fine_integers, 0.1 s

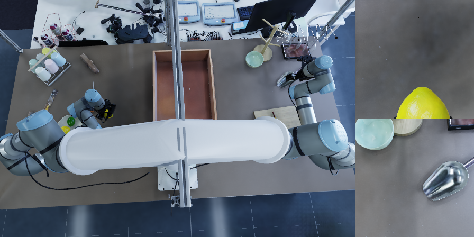R 490 -787 241, 17 5 -99, -3 -100 -5, 88. L 389 459 100, 0 2 -100, -88 47 1, 63. Camera -170 -5 1633, 31 -1 -95, -6 -100 0
49016,-78743,24136,-30806,560,-2564,8752,38936,45888,10034,-16167,26794,341,6289

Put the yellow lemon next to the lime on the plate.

49018,-78744,24139,-30807,559,-2565,8760,35860,57314,9233,-15864,27027,234,2286
